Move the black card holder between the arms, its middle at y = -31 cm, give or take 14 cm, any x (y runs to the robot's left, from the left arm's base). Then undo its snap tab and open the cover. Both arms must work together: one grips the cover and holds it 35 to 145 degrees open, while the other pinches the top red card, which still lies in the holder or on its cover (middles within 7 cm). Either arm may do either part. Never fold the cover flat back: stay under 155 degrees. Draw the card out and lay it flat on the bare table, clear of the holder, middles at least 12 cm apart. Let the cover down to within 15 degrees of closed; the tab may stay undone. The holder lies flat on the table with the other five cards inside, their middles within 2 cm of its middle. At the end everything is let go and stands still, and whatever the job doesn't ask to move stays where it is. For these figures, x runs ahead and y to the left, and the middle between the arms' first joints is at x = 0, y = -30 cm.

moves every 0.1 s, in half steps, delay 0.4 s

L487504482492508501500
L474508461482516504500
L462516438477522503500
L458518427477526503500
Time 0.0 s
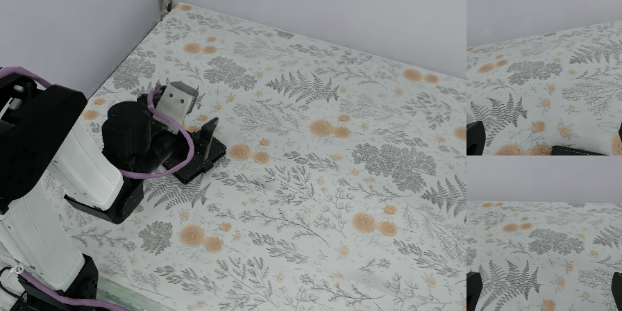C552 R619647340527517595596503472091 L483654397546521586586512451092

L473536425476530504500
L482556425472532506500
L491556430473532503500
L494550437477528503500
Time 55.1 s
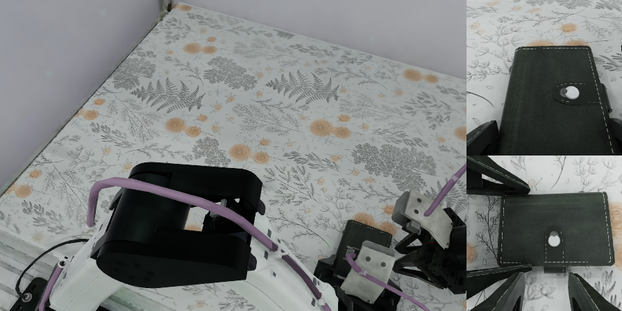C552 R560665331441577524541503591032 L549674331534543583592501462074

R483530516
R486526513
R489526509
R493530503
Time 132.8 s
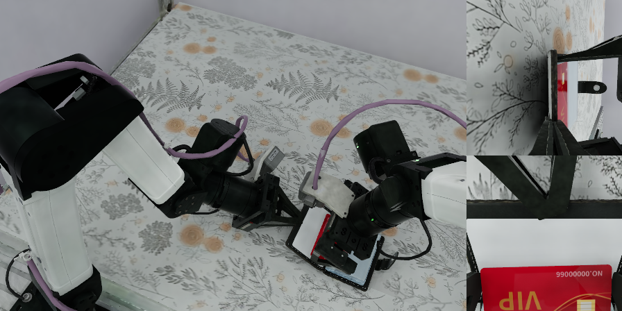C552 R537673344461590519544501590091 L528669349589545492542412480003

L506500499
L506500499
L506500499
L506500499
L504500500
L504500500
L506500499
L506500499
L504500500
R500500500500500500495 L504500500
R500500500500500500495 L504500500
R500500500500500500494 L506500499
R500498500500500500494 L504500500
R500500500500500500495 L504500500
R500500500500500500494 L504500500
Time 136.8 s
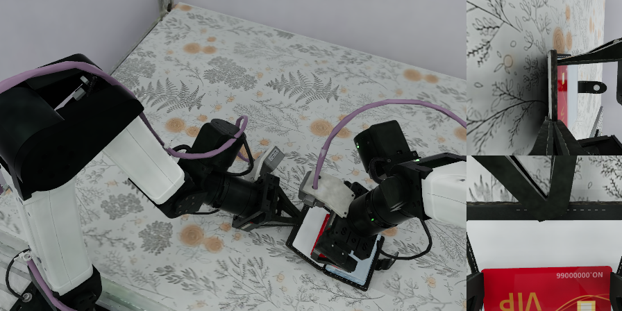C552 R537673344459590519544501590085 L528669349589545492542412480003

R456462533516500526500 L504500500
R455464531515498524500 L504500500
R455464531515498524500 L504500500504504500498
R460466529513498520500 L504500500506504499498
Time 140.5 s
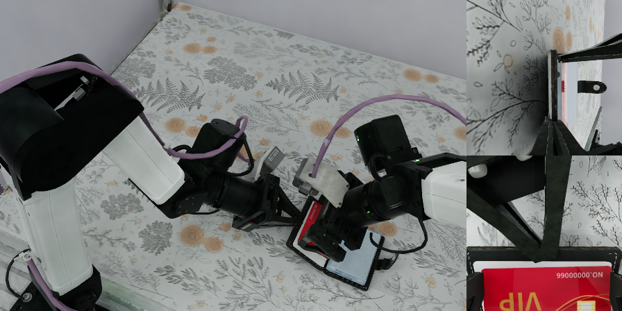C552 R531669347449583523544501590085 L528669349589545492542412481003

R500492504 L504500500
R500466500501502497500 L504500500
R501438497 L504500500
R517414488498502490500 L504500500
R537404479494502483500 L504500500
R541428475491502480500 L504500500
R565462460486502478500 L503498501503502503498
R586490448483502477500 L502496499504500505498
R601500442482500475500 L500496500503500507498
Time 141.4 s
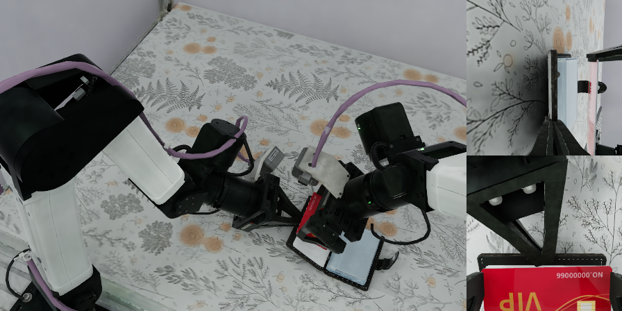C552 R531659348449582525544499590085 L528669349589545492542412481003

R612500441487500475500 L501492502506500513498
R614508436486498473500 L499490503507502516498
R593520439485498476500 L500490504507502516498
R593534434484498479500 L500488504511502519498
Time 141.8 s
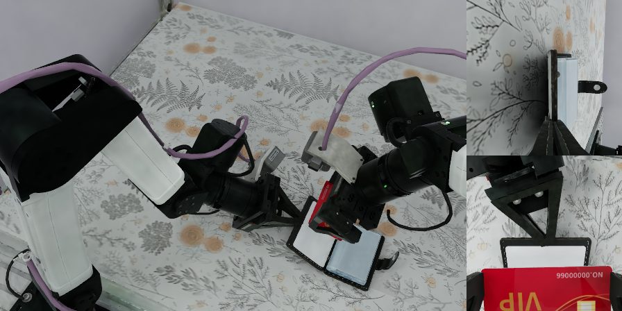C552 R538650344455586523545500589085 L528669349588546493544413480003

R595544433486496482500 L498488505512502523498
R601546431486496484500 L498484505514502527498
R600552435488496488500 L498484505516502530498
R591560440491496489500 L498484505518500531498
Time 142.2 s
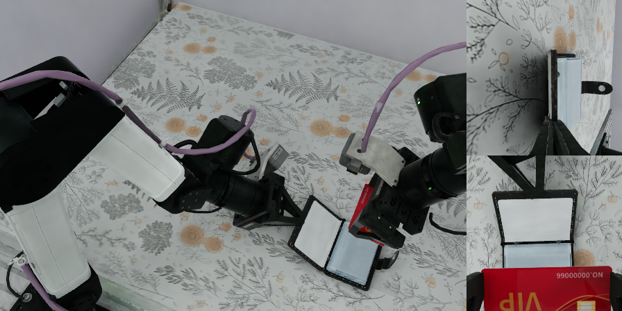C552 R549649340460589523545498589085 L529668348585552495550416477003

R584570438490494491500 L497482508519500533498
R560556453493494494500 L495486509515500524498
R552560464498492495500 L495486509517500528498
R547566468501492497500 L495484509518500531498
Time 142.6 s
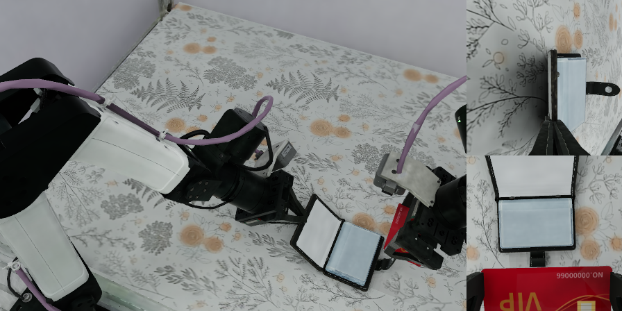C552 R562654333464591520546499589085 L530666348578563498560425472003

R545572464499494498500 L498482510519500533498
R541574469 L498480510522500540498
R530570478 L498480510526500543498
R517556484497494499500 L497484512522500534498
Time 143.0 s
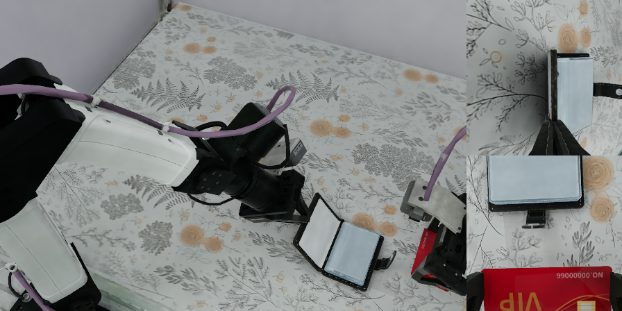C552 R570662329465592518546500589085 L530664347569572502569435467003

R512556482494494501500 L498486516523498536498
R509556481491496500500 L501486517524498540498
R508552474489498500500 L506484517530498548498
R507544471487498501500 L507484516532498552498
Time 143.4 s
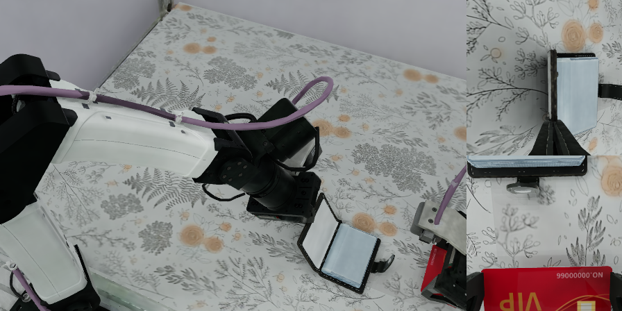C552 R575669327466592520545497589085 L532662345554584509579453460003

R507534473489498500500 L506486517534498551498
R507532473489498500500 L502488519533496549498
R507532471487498501500 L496492521527496536498
R506532469487498501500 L495492522525496537498
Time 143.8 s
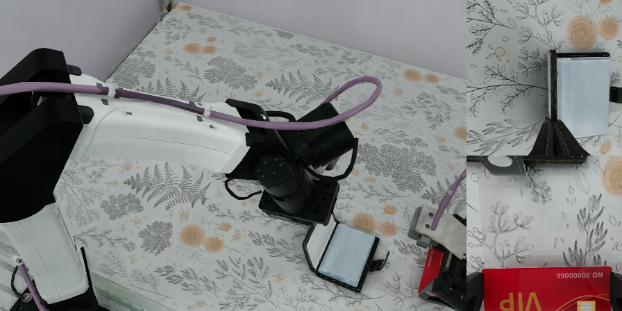C552 R575672328466592521545496589085 L534660344537591517586474456003

R505532467486498502500 L494494525526496539498
R505532467486500502500 L498492525524498535498
R507532466485500500500 L502492523525498532498
R507532466485500500500 L502492523525498532498
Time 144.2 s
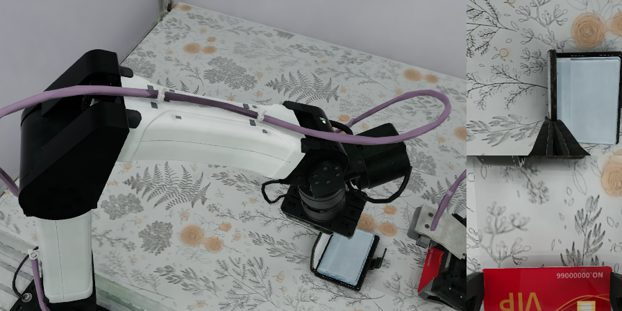C552 R575672328466591522544495590085 L535659342516594528589499454003

R507532466485500500500 L502492525520498524498
R507532466485500500500 L501490528515496515498
R507532466485500500500 L498490529511496504498
R507530471487500501500 L498490529510498502498
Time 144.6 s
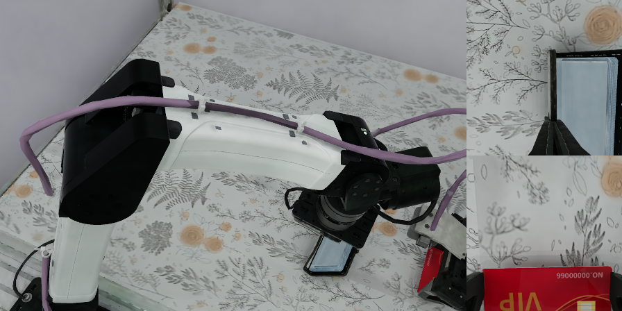C552 R575672328466591522544495590085 L536660342502593536587516453003

R504520479491498500500 L509490529508498499498
R501508488 L517492528506498493498
R500502496 L523490527505498491498
R500502496 L525490526504498489498
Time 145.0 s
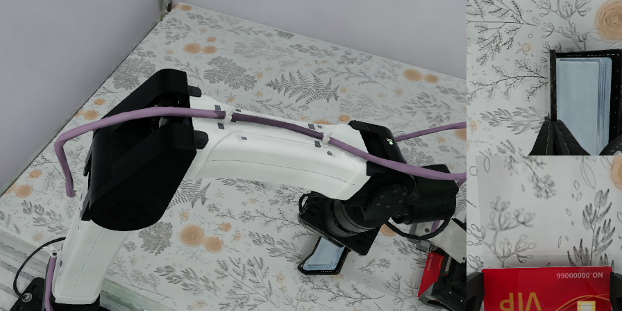C552 R576675326466592518545499590085 L534660342493591540585527455003

R500502496 L525490526504498489498
R500502496 L525490526504498489498
R500502496 L525490526504498489498
R500502496 L525490526504498489498
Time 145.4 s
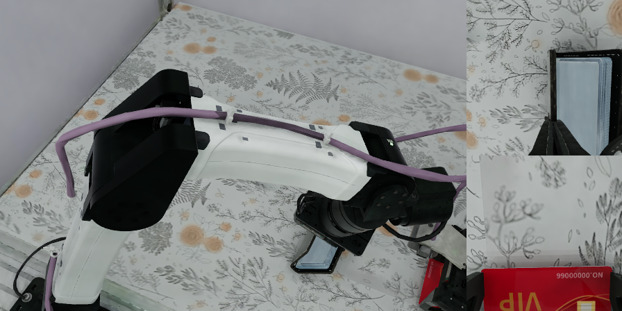C552 R576676325466592518544499590085 L533660342491591540584528454003

R500502496 L525490526506498489498
R500502496 L525490522504498489498
L526490519504498489498
L526490519504498489498
L526490519506498489498
L526490519505498487498
L526490519505498487498
R501500497498500501514 L518498507505502491514
R501500497498500501507 L511506495505504496507
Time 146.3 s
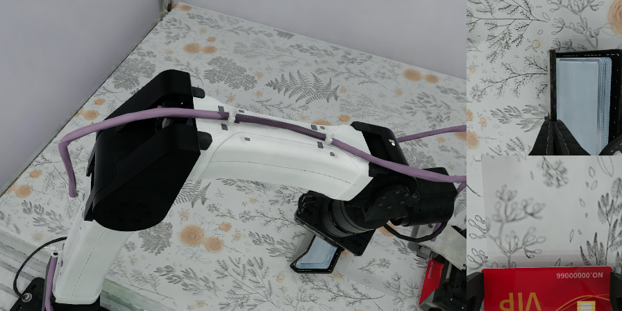C552 R576676325466592517543499590085 L533660342491591540584529454003

R502500499498500501506 L520510491505504496508
L533510490506502493500
R504484500 L548508485504502489505
R506470499 L561504484504500485500
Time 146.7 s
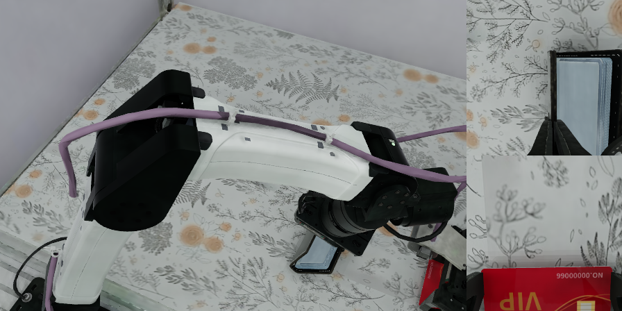C552 R576676325465592517543500590091 L533660342490591541584530454012

R515442495 L570496484504500479507
R523414492 L571490483505498476505
R523404498 L564488487505498476500
R515418509508500499500 L556486493503498477508
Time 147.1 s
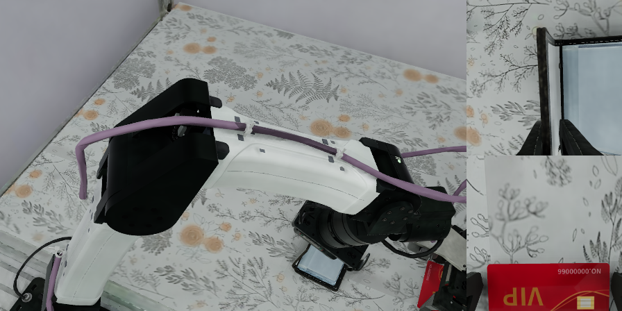C552 R576676324465592515543501590091 L532665339484590541580536453015

R505446506508500499500 L549484498503498477508
R501468506 L547480501503498477505
R502474510 L547480501503498477500
R502474514508500499500 L547480501503498477500
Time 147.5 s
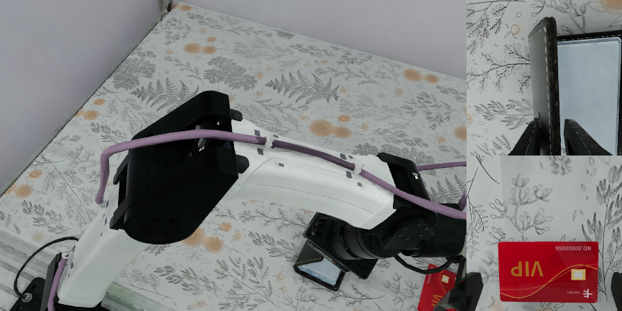C552 R579667323465593515544502590091 L535667337484590542580536453021

R502474514508500499500 L547480501503498477500
R503474516508500499500 L547480501503498477500
R503474516508500499500 L547480501503498477500
R504474518510500498500 L543482503502500479500
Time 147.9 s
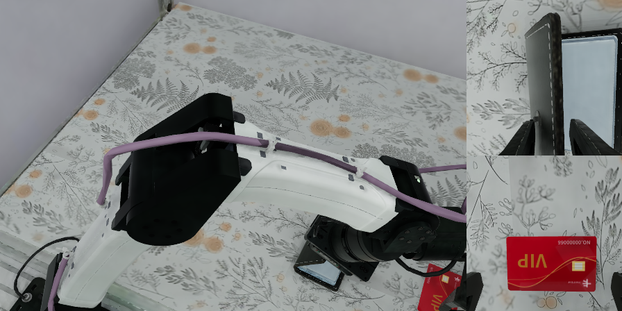C552 R579667321465593513544504590091 L535667337484590542581536453026

R504474518510500498500 L538484503503500481500
R504474518511500500500 L538484501503500481500
R504474518511500500500 L538486503503500481500
R504474518511500500500 L538486501503500481500
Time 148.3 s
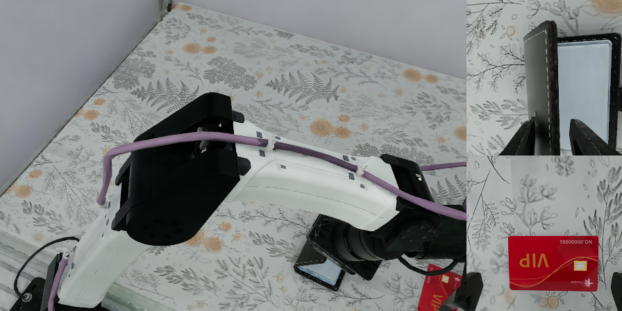C552 R579667321465593513544504590091 L536666337486590542582535454026

R504474518510500498500 L538486501503500481500
R504474518510500498500 L538486501503500481500
R504474518510500498500 L538486503503500481500
R504474518508500499500 L537486503503500481500
R504474518508500499500 L534486502502500484500
R503478516508500499500 L529488502502500484500
R502484510506500499500 L529488502502500486500
R501486508 L527488501502500486500
R501486508 L525488502502500486500
R501486508 L527488501502500486500
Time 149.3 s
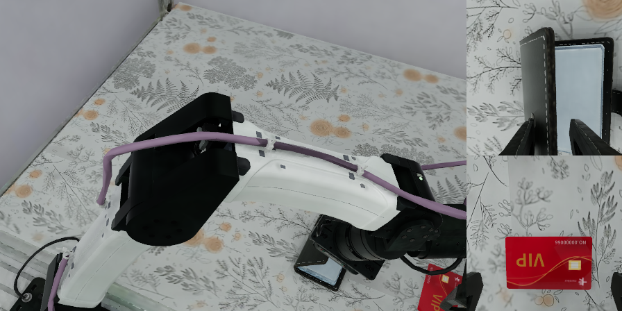C552 R579665322465593514544502590091 L537666337487590542582533454026

R501488508 L527488501501500487500
R501488508 L525488502501500487500
R501490508 L525488502501500487500
R501492506 L525488502502500486500
R501494506 L525490502501500487500
R501494506 L525490502501500487500
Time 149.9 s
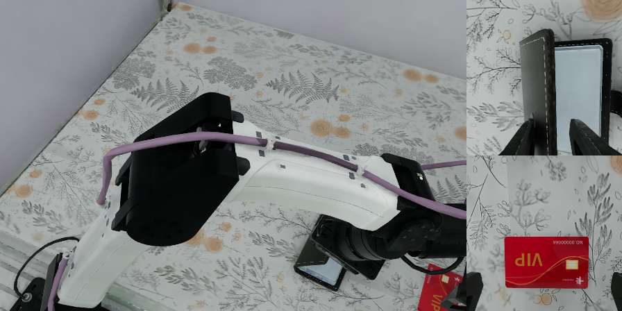C552 R579664322466593515543501590091 L538666337488590542582533454026

R501494506 L525488502501500487500
R501494506 L525488502501500487500
R501494506 L525488502501500487500
R501494506 L525488502501500487500
R501494506 L525488502501500487500
R500494504 L522490501501500488500
L518490501502500490500
L512492501501500493500
R499502498 L507492501
R499504498 L506492499
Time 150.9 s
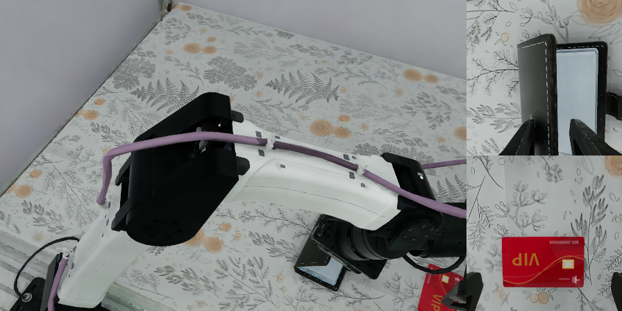C552 R579663323466593517543500590091 L539665337490590542583531454026

R498504496 L504492500
R498504496 L504492500
R518490487 L504492500501500497514
R539476478 L504492500501500497514
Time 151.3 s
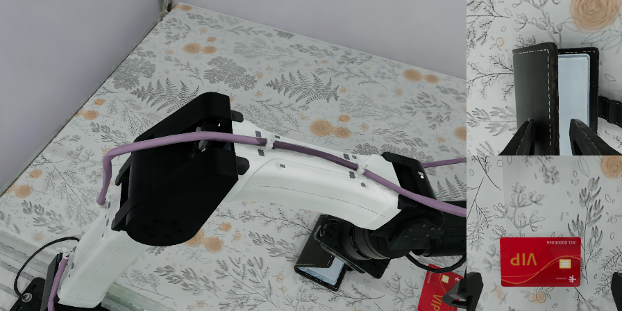C552 R580663324466592517544499590091 L540665337491590542584530454026

R558460468 L504492500501500497509
R562452462 L502494499
R545462463497494503500 L500494500
R541470455495494504500 L505500491501500497491
R539478454494492505500 L507506486502500495491
